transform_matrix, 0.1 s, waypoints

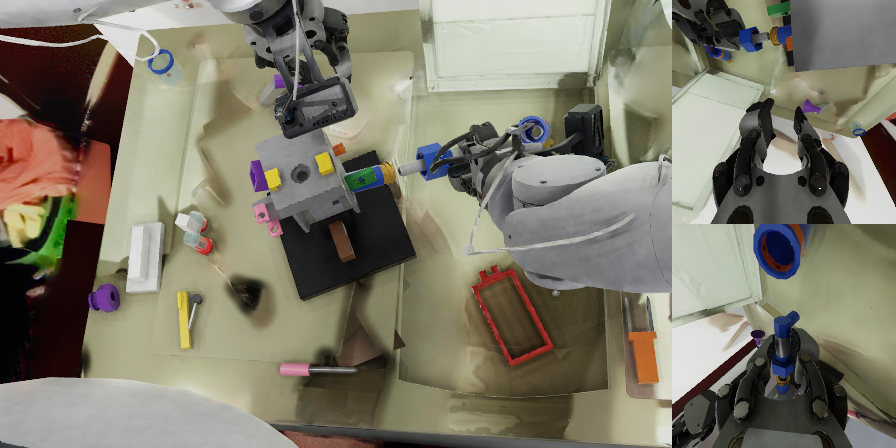R 467 -137 55, 59 39 -70, -72 -13 -68, 19. L 492 5 198, 2 -16 -99, -29 94 -16, 25. Camera 105 -205 847, 31 25 -92, 11 -97 -23
right matrix: 0.360 -0.721 0.592 0.467 -0.910 -0.131 0.393 -0.137 -0.206 -0.681 -0.703 0.055; gripper: 0.019
left matrix: -0.957 -0.290 0.015 0.492 -0.289 0.944 -0.160 0.005 0.032 -0.157 -0.987 0.198; gripper: 0.025

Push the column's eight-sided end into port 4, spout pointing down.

right matrix: 0.362 -0.719 0.592 0.467 -0.909 -0.131 0.397 -0.133 -0.208 -0.682 -0.701 0.057; gripper: 0.000
left matrix: -0.958 -0.288 0.015 0.493 -0.287 0.945 -0.157 0.005 0.031 -0.154 -0.988 0.198
